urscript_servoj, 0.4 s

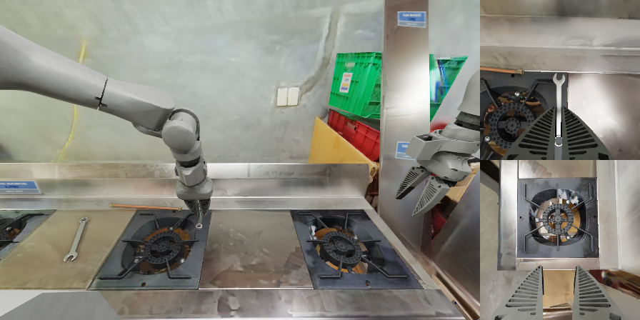R joints 66 -75 -164 -88 22 -1 76, 205 -471 158, 0 14 -99, 100 0 0, 59. L joints -35 43 136 -114 -165 18 53, 252 157 71, 20 1 -98, 3 -100 -1, 9. Base. Camera -222 23 553, 86 0 -50, 0 -100 0
servoj([1.1580, -1.3091, -2.8572, -1.5422, 0.3851, -0.0155, 1.3337]) # right
rq_move(129) # right
servoj([-0.6024, 0.7475, 2.3682, -1.9844, -2.8857, 0.3113, 0.9243]) # left
rq_move(236) # left
set_base([0.000, 0.000, 0.0000])

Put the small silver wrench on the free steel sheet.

rq_move(128) # right
servoj([-0.6943, 0.8645, 2.4966, -2.0063, -2.8346, 0.3603, 0.8771]) # left
rq_move(255) # left
set_base([0.000, 0.000, -0.0001])
